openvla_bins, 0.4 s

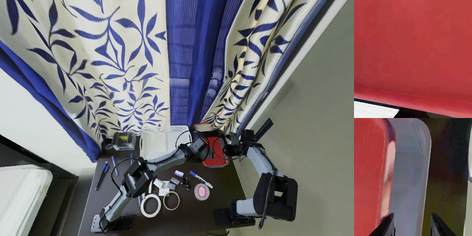R 306 200 870, -27 23 94, 96 0 28, 34. L 137 222 884, 37 20 91, 2 97 -23, 0. Camera 901, 0 -63 -78

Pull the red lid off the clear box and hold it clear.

138 127 128 128 128 128 88 116 128 127 127 128 127 0
